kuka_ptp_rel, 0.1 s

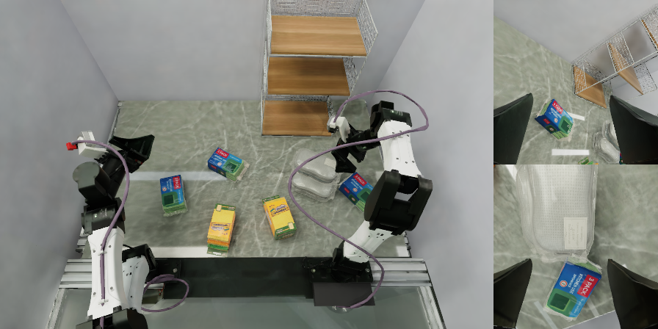R joints -15 99 87 -73 -32 -75, 332 -326 169, 23 49 -84, 89 -46 -3, 85. L joints 16 39 35 2 26 -47, 294 294 310, 99 -15 -2, -8 -67 73, 85. Camera -170 0 974, 51 -1 -86, 0 -100 1

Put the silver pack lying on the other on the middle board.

R: PTP_REL {A1 -0.18, A2 1.63, A3 1.61, A4 -1.60, A5 0.58, A6 -3.78}
L: PTP_REL {A1 -0.09, A2 0.05, A3 0.01, A4 0.05, A5 -0.04, A6 0.00}
